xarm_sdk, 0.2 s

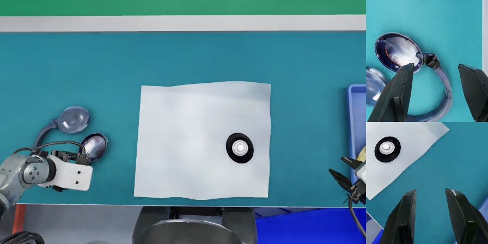R 171 -295 159, 50 49 -71, 69 -72 -1, 29. L 136 274 89, -3 -26 -96, -99 14 -1, 47. Camera 171 13 829, 12 3 -99, 4 -100 -2
right.set_servo_cartesian([171.2, -294.6, 159.5, -179.5, -44.5, 43.3])
right.set_gripper_position(303)
left.set_servo_cartesian([135.6, 273.8, 89.4, -179.6, -15.4, -98.2])
left.set_gripper_position(485)

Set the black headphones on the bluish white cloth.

right.set_servo_cartesian([171.2, -294.8, 159.4, -179.7, -44.5, 43.3])
right.set_gripper_position(308)
left.set_servo_cartesian([119.6, 335.5, 80.6, -179.0, -16.4, -99.9])
left.set_gripper_position(458)
